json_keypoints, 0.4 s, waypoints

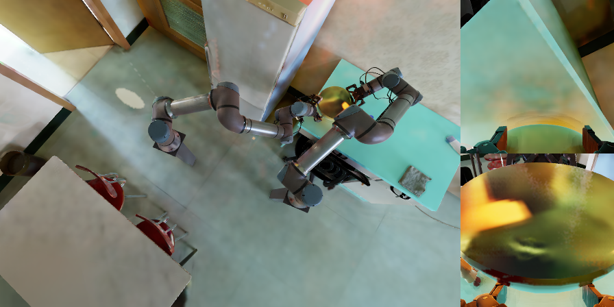R 693 -514 35, -48 51 -71, 73 68 0, 87. L 560 -374 37, 48 -52 -71, 73 68 -1, 88. Camera -171 -55 1366, 18 8 -98, 39 -92 0
{"right": {"points": [750.5, -575.3, 121.1, 653.8, -550.4, 35.6, 732.4, -477.4, 35.3]}, "left": {"points": [503.1, -311.7, 122.7, 599.7, -337.1, 37.2, 521.1, -410.6, 37.8]}}

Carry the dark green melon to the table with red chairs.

{"right": {"points": [749.4, -572.1, 136.5, 652.3, -547.2, 51.5, 731.0, -473.9, 51.0]}, "left": {"points": [506.9, -314.7, 134.0, 603.5, -340.1, 48.4, 524.8, -413.5, 49.1]}}
